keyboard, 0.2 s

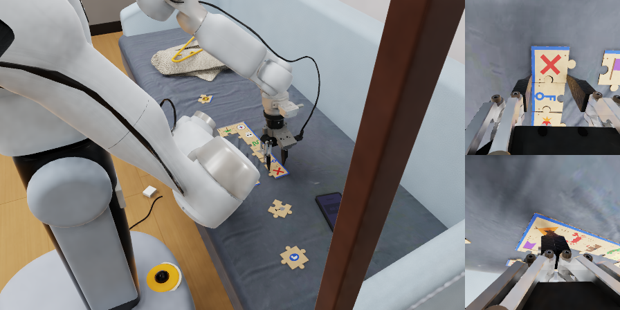R -15 812 829, 30 88 37, -78 1 63, 0. L 128 808 909, 6 99 -13, -90 0 -44, 50. Camera 823, -1 64 77, 100 1 0

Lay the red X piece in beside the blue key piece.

L> f1 x10
